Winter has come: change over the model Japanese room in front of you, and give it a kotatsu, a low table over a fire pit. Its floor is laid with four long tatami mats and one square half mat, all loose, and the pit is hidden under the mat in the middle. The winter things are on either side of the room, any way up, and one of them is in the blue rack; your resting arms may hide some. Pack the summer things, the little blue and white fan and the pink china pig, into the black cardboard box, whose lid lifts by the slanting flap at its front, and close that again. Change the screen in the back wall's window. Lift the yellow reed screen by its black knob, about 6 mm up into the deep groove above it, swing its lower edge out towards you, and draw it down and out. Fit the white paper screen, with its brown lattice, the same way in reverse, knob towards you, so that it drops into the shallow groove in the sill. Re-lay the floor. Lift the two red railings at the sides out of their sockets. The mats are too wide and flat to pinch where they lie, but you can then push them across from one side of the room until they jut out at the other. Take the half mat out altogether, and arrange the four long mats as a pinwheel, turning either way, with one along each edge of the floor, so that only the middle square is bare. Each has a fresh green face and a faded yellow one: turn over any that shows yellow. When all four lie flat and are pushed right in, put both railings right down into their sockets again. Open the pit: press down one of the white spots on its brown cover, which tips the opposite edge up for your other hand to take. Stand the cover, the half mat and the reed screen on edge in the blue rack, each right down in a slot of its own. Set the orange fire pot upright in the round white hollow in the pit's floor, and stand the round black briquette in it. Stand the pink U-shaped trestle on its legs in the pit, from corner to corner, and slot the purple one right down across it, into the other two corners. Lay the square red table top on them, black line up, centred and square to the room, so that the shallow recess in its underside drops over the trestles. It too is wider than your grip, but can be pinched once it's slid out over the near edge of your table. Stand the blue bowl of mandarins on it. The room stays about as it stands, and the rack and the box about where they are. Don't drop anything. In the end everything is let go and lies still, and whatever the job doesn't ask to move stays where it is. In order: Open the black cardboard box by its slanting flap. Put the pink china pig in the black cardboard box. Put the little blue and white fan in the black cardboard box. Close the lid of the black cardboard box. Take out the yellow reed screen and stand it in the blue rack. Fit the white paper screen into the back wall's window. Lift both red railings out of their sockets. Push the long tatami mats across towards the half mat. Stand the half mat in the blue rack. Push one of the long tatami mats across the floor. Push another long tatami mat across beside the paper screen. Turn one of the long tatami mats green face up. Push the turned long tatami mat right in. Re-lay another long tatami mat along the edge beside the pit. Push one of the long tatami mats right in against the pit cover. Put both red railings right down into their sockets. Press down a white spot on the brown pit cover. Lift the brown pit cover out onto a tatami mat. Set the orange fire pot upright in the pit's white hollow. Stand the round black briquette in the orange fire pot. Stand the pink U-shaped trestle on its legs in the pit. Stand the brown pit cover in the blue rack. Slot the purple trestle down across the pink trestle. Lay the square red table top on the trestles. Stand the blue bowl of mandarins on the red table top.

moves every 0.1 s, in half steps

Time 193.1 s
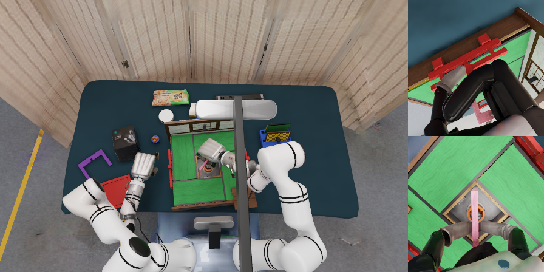C567 R504767334492599490422500563007e552658303 L450773334556579525515460591031e411702288

R502506500
hold
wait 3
R500512502498502498498
R500522502496502498498
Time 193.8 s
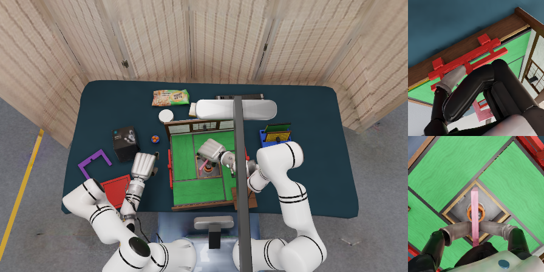C567 R504768335493599490423501564007e552660304 L450773334556579525515460591031e411702288

R500526496
R500522496
R498532498
R498542500
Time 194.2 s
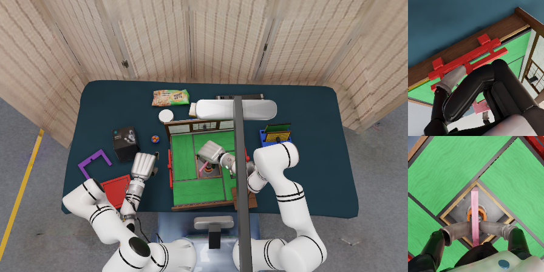C567 R504774334493599489423502563007e551665305 L450773334556579525515460591031e411702288

R500542498
R500536498
R498520498
R500506498
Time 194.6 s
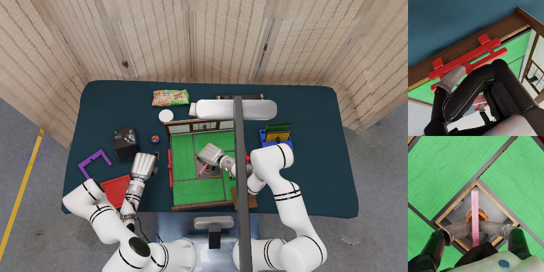C567 R504780334493599489423502564007e550670307 L450773334556579525515460591031e411702288

hold
hold
R500502498500500500524
R500502498500500500524
R500500498500500500512
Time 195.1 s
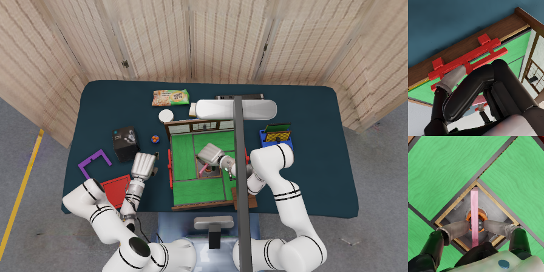C567 R504780334493599489423502564018e550670307 L450773334556579525515460591031e411702288

R500498500500500500505
R500488500
R498476500
R494456490490508502500
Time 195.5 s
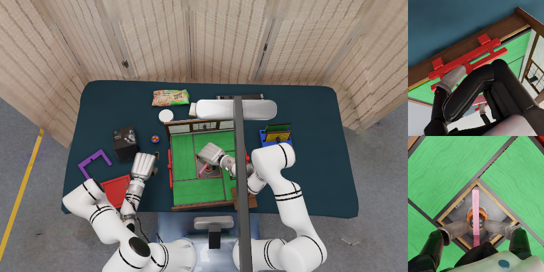C567 R505777334493599487424503565019e551667306 L450773334556579525515460591031e411702288

R495442480480514505500
R499454472472524509500
R506476464464530510500
R518490461460532508500
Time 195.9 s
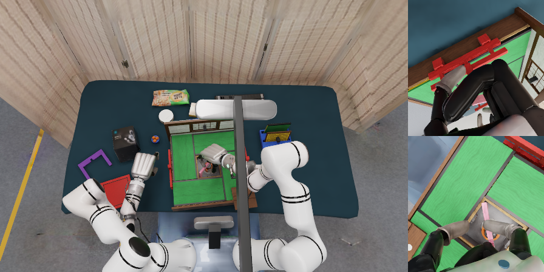C567 R505770328483594470435512575019e554657303 L450773334556579525515460591031e411702288

R527492467460534508500
R537498468460538508500
R543502468460538506500
R552504466462538506500
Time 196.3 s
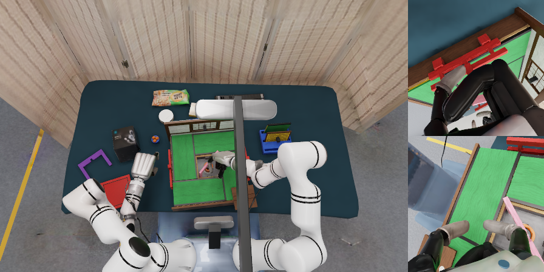C567 R513769321464578449458535583019e566653302 L450773334556579525515460591031e411702288

R555504468462538506500
R564508467462538506500
R568508467464538508500
R572508463464540508500
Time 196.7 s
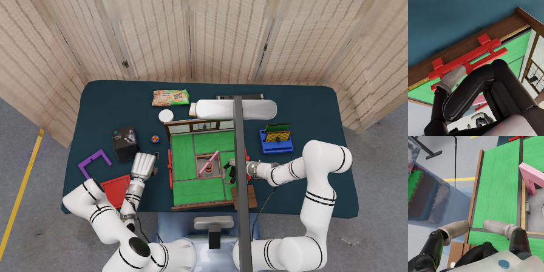C567 R526770314444560443479556580019e582654300 L450773334556579525515460591031e411702288

R574508463464540506500
R574508465464540508500
R576510465464540508500
R576512467464540508500
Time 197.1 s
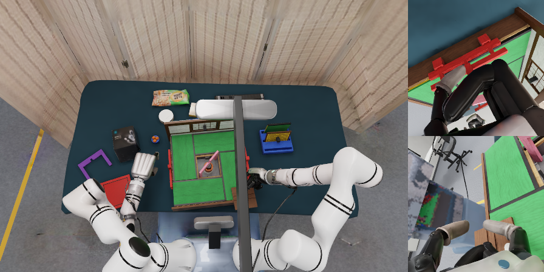C567 R541772306425541448497576565019e601658292 L450773334556579525515460591031e411702288

R574512465464540510500
R572516467464540510500
R570520467461542512500
R561524471461540512500
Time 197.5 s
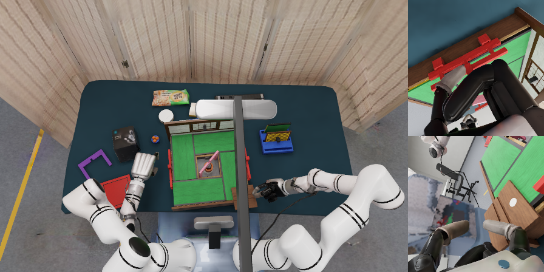C567 R556776300409523464506590542019e616666282 L450773334556579525515460591031e411702288

R553528470461540514500
R543534478461538514500
R539542480461538514500
R523550485461536516500
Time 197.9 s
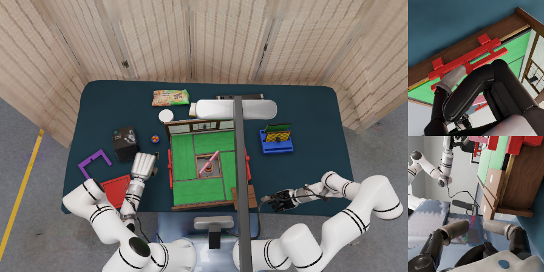C567 R565783297402508484506598518019e621676278 L450773334556579525515460591031e411702288

R509556488459534516500
R484532491477518511500
R470510491494504504500
R482502497
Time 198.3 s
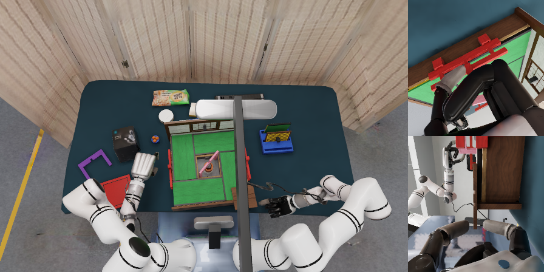C567 R563790295400500499500600500019e621687279 L450773334556579525515460591031e411702288

R494500500
hold
hold
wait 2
R492500500
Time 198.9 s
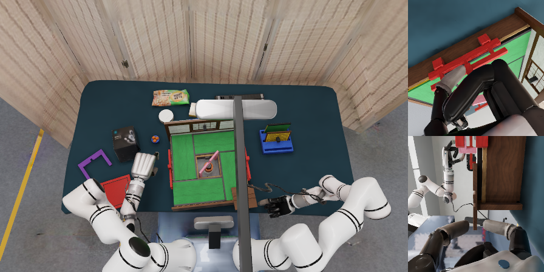C567 R562790295400500499500600500019e620687279 L450773334556579525515460591031e411702288

R486500497
R472500497
R464500496
R470500497
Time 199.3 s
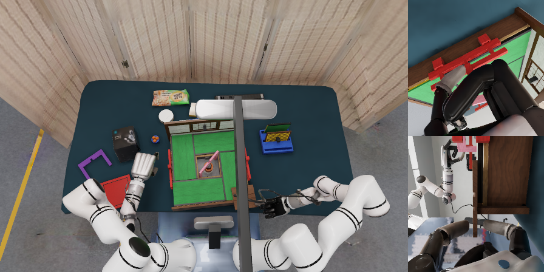C567 R557790294400500499500600500019e620687281 L450773334556579525515460591031e411702288

R482500497
R492500500
hold
hold
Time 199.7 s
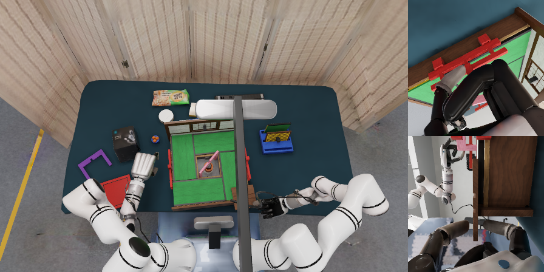C567 R555790294400500499500600500020e619686281 L450773334556579525515460591031e411702288

hold
R500502500500500500477
R500502500500500500477
hold
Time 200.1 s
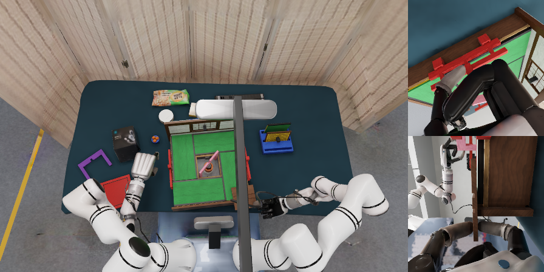C567 R555790294400500499500600500005e619686281 L450773334556579525515460591032e411702288

hold
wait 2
R500486500
R500472500
R519452513510488490500
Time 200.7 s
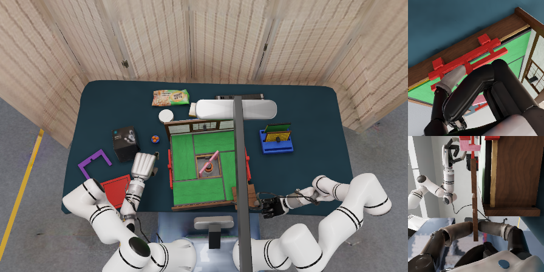C567 R556786294400501497501600501005e619682281 L450773334556579525515460591032e411702288

R541442524521478481500
R554448546531472473500
R552458552535468470500
R547464564537466468500
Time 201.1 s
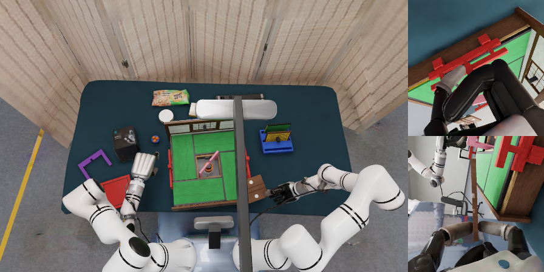C567 R566776304405523480518595525005e614664283 L450773334556579525515460591032e411702288

R543468568535464468500
R539472572535464470500
R537474572535464470500
R537478572537466470500
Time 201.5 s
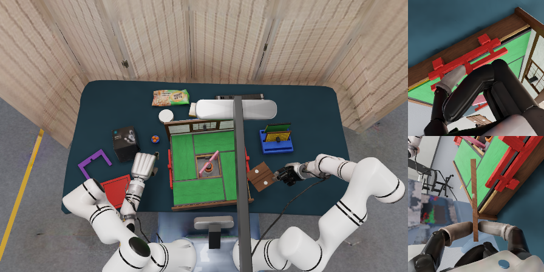C567 R575771319420551467528579555005e606653285 L450773334556579525515460591032e411702288

R537482574537466470500
R539488570535464470500
R537490570535464470500
R539494564535466470500
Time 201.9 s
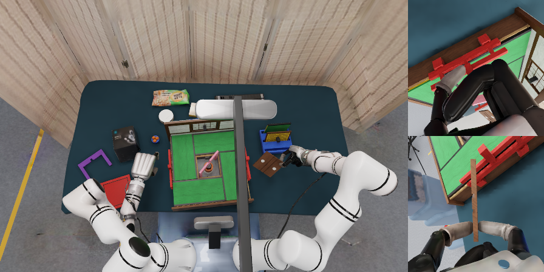C567 R584769334443576468527554580005e599649288 L450773334556579525515460591032e411702288

R539496562535466470500
R543502562535466472500
R543504562535466472500
R545510560535466470500e474540541
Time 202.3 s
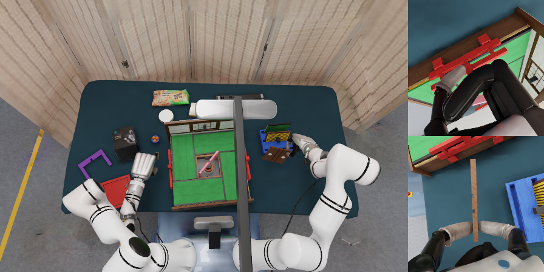C567 R594769348470593479513526596005e592653295 L450773334556579525515460591032e411702288

R541512564537468470500e484554541
R537520566535468472500
R539526566533472473500
R523534533519484485500
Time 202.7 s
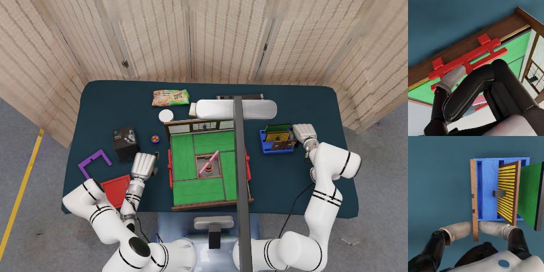C567 R601772361492600498494502600005e591665301 L450773334556579525515460591032e411702288

R506538504504496498500
R502524496
R500508498
hold
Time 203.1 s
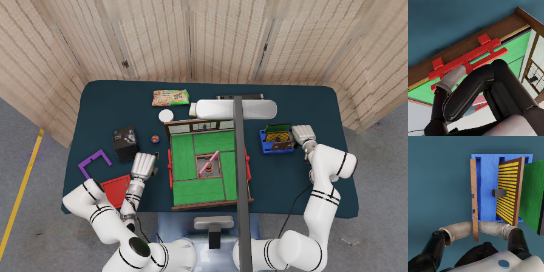C567 R602777362493600499492500600005e592670303 L450773334556579525515460591032e411702288

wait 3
R498504500498504502500
R498508500498508504500
R496510504
R496512508
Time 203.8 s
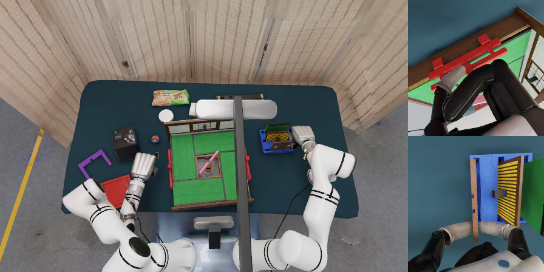C567 R602778362492600499496501600005e592671303 L450773334556579525515460591032e411702288

R498512508
R500512504
R500512502
R500512500
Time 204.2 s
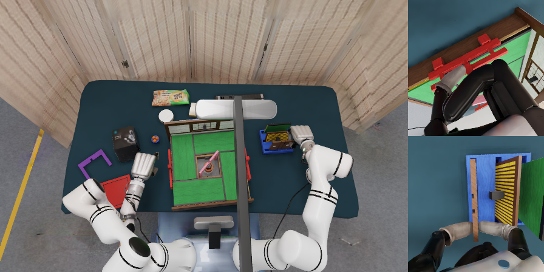C567 R602781363491600499496501600005e591674304 L450773334556579525515460591032e411702288

R500514498
R502514498500500502500
R500508500
R500502498
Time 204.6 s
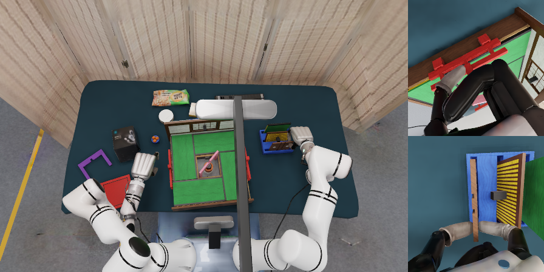C567 R602783363491600499496501600005e592676304 L450773334556579525515460591032e411702288

hold
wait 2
R500508500500500504500
R502516500500500506500
R504522498498500504500
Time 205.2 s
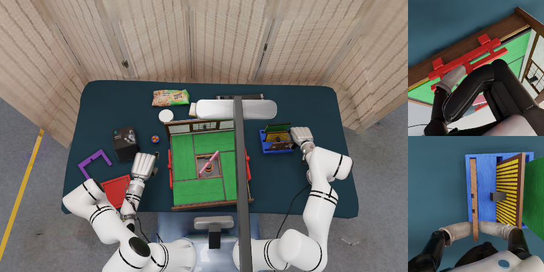C567 R602784363488599499496501600005e593678303 L450773334556579525515460591032e411702288

R502522498498500504500
R500514498
R500506498
hold
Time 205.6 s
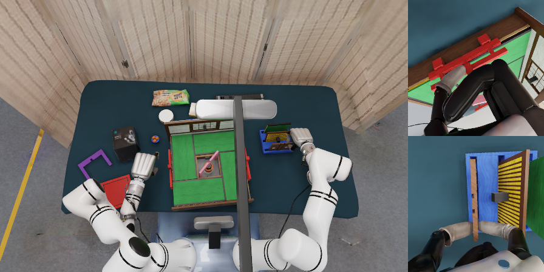C567 R602786363486599498496501600005e594680303 L450773334556579525515460591032e411702288

hold
R500500498500500500521 L500500500500500500511
R500500500500500500521 L500500500500500500511
R500500500500500500510 L500500500500500500507
hold
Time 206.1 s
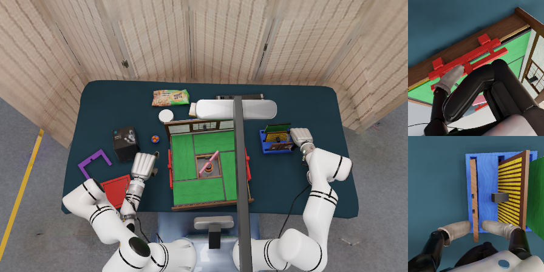C567 R602786363486599498496501600014e594679303 L450773334556579525515460591038e411703288

R500484500 L492502506504496496500
R500470500 L484502509510492492500
R500460502 L463506518523480487500
R502460500 L445510526533472481500
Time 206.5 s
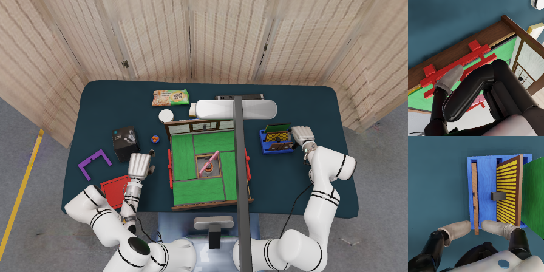C567 R602781363486599498496501600014e594675303 L444773338558571540503449586038e411710283

R502476502 L423516531533464477500e497588426
R500490502 L408518536529460475500e507580426
L392522537515458477500
L386526537503458478500
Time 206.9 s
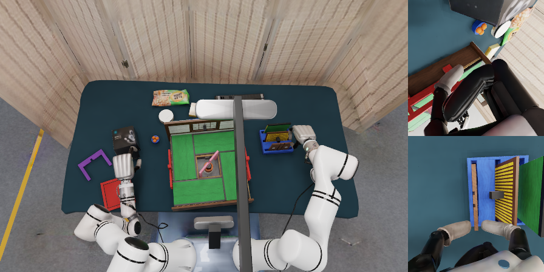C567 R602779363486599499496501600014e594672302 L425777346554552566470438573038e411723272

L382524535487462483500
L383526529475466487500
L379522525464468490500
L383524521454472494500
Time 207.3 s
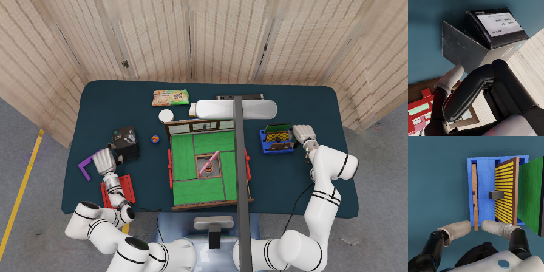C567 R602779363486599499496501600014e594672302 L403782351543560568449454573038e406716273

L385522517450478496500
L385522511450480498500
L386526501450486500500
L386528497452490500500
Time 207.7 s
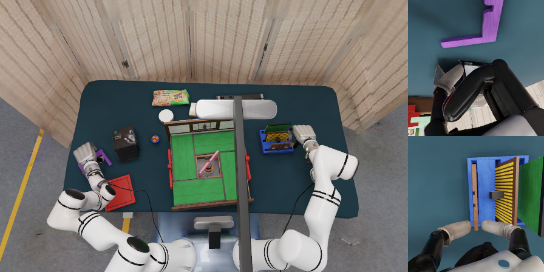C567 R602779363486599498496501600014e594672302 L376790352535583543438487577038e401697278

L390534487464494498500
L405540482476498493500
L445546482484502495500
L485542487492502500500
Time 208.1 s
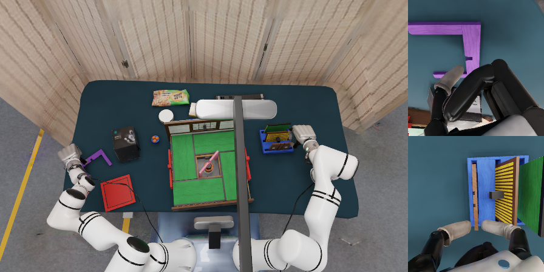C567 R602779363486599498496501600014e594672302 L359796349536588530436499577038e401698279

L506528496
L504510498
hold
hold
L500508500
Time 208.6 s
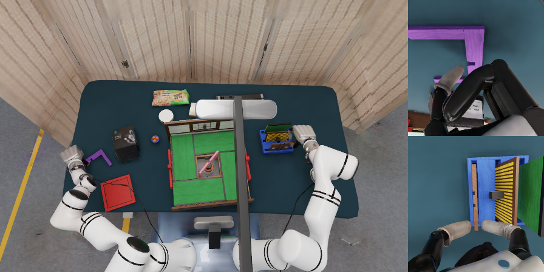C567 R602779363486599498496501600014e594672302 L360799349536588530437500577038e402701279

L500514500
L502526498
L502534498
L502532496
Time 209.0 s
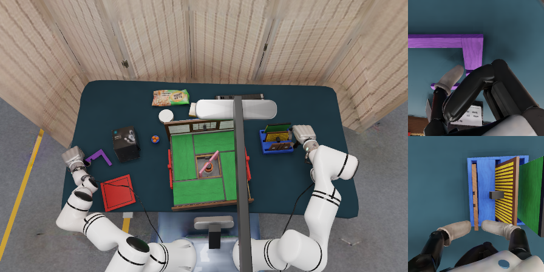C567 R602779363486599498496501600014e594672302 L360804349536588530437500577038e404706278

L504522498
L502510500
L502504500
hold
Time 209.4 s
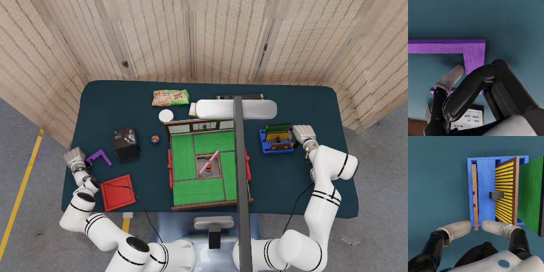C567 R602779363486599498496501600014e594672302 L360805349536588529437500577038e405708278

hold
R500500500500500500511 L500504500500500498460
R500500500500500500511 L500508500500500500460
R500500500500500500507 L500506498500500500480
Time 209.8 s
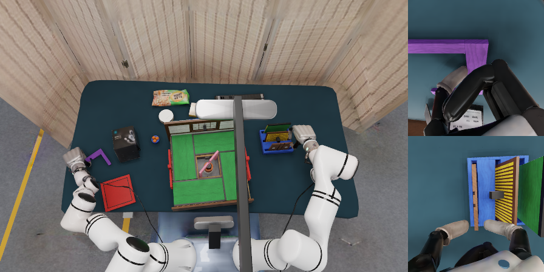C567 R602779363486599498496501600021e594672302 L360806349536588530437500577025e405709278

L502504498500500498480
L502504496500500498480
L502504496
R488496499506500498500 L502490496
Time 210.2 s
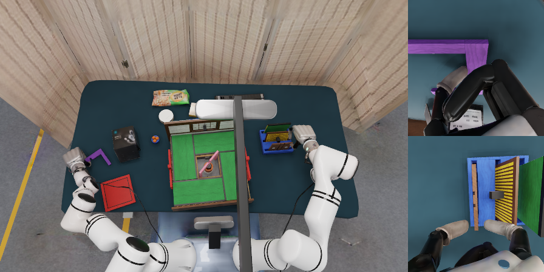C567 R602778363487599499496500600022e593673303 L360806349537588530437500577025e405708277

R476492499514500495500 L502474498
R438480499526502495500 L514446503516502495490
R408468498536504496500 L528426507532504491490
R388464495534508501500 L540434500542508490490
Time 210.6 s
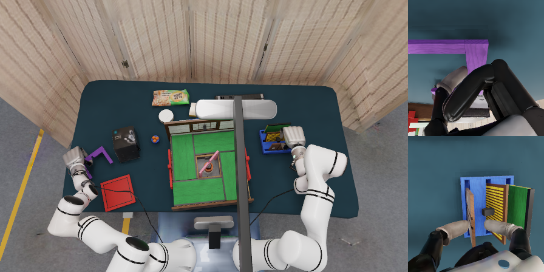C567 R588774362492598518496481598022e588676306 L366796349543580542438492578025e400702273

R386464489526510505500 L548442500550510490490
R383462485514510511500 L560450497552512492490
R381462481503512516500 L570452497554514494490
R383460477491514520500e458464504 L584452500554516500490
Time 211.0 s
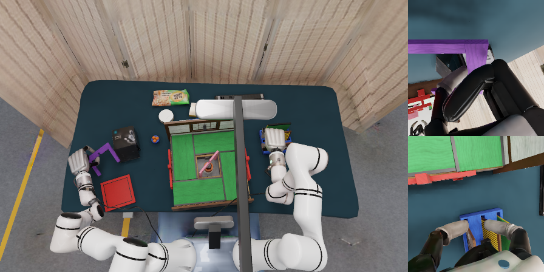C567 R564766358487596526506475597022e576677309 L379785349552557564444466575025e399711263

R385462473481516521500e462444498 L590450500552516504490
R389456471475520525500 L604450499548522510490
R387456465469522525500 L608452497543524518490
R388456461463524526500 L616456495533528523490
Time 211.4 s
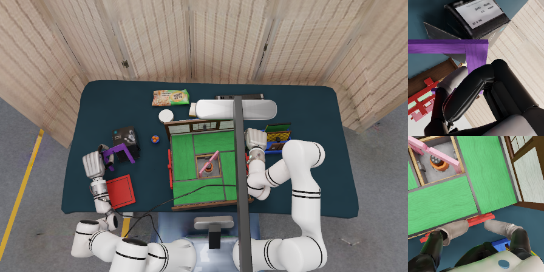C567 R541758351474596509523497597022e568662306 L399775349557540571460438567025e407725260

R388454459459528528500 L618456493525532527490
R392454455457532526500 L617454491519536529490
R392456451459534526500 L617456487513538531490
R394462447459538524500 L617454483507544528490
